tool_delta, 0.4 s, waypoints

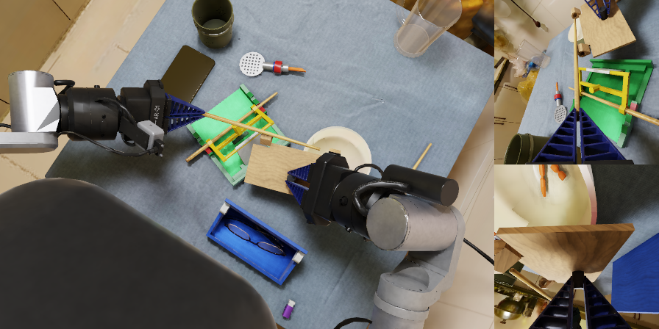R 83 801 111, -43 84 34, -24 26 -94, 15. L -88 788 230, 90 42 10, -22 64 -74, 6. Camera 904, 0 99 17, 100 0 0

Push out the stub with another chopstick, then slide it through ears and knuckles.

R459547454512493532485 L500500500500500500494
